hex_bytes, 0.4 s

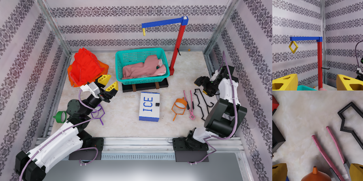R 386 807 480, -24 86 44, 75 45 -49, 66. L -115 558 373, 69 -41 60, 66 2 -75, 41. Camera 945, -1 87 50, 100 2 0

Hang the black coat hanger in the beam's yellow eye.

6799B27EC6DD6C967149F8008008008008008008FE
